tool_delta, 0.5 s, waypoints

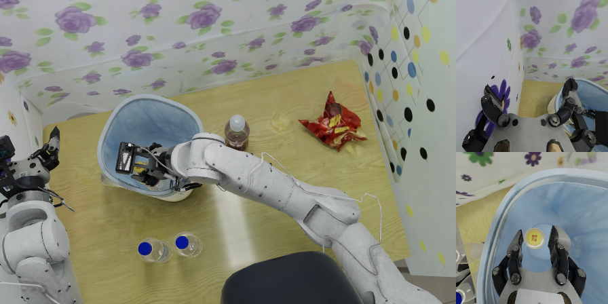R -233 1033 242, -77 63 8, 10 -1 99, 55. L -419 819 250, -32 28 90, 94 -1 34, 120. Camera 1279, 0 97 26, 100 0 0

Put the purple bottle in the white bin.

R535523440489506507501 L500500500
